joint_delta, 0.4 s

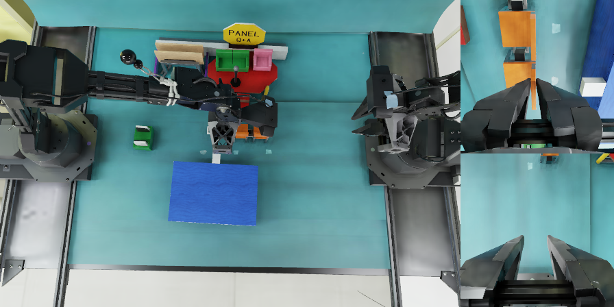R joints -8 -51 48 4 65 -7, 13 -270 223, 1 47 -88, 100 -2 0, 25. L joints 5 22 -2 -1 68 5, 32 20 93, -2 0 -100, -100 2 2, 5. Camera -205 1 869, 22 0 -97, 2 -100 0

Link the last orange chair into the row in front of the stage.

R500500500500500500501 L500504501501497499495
